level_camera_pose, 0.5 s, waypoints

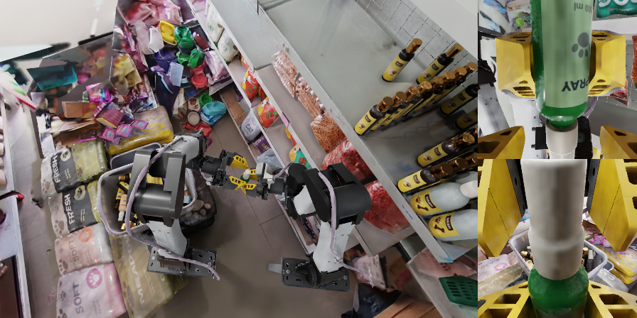R 30 768 249, -97 12 20, 21 8 97, 29. L 26 719 253, 95 25 -19, 18 7 98, 50. Camera 524, 2 92 39, 100 -2 0
R508692312403512520521508597029 L507680313595525481518507598050

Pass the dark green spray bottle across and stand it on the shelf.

R514687314403511524525507597000 L498679315594527478521507598051
